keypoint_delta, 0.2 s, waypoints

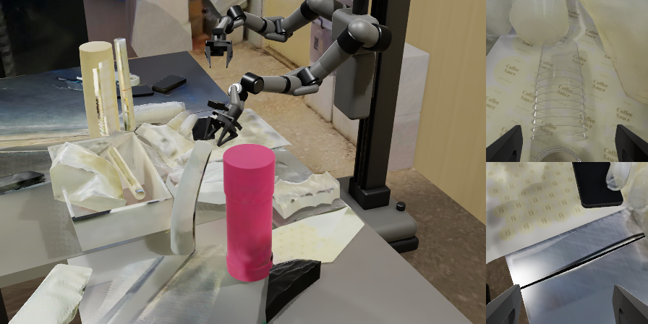R -93 824 2197, 0 59 -81, -100 0 0, 60. L -100 943 1803, -55 62 -56, -72 -1 70, 60. Base. Camera 972, 0 50 87, 100 0 0

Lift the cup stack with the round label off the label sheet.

R500500500504500500495500500 L496503496497499503503499497 B500500500
